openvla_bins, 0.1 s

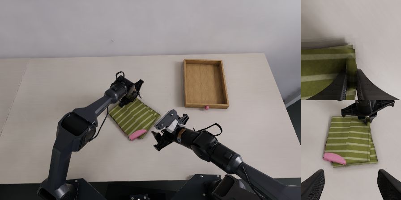R 42 103 725, -50 -10 86, 69 -64 33, 71. L -87 -19 970, 7 17 98, 64 -76 9, 12. Camera 887, -1 -46 -89

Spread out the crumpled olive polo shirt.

128 128 128 128 128 128 182 136 123 126 131 136 138 0
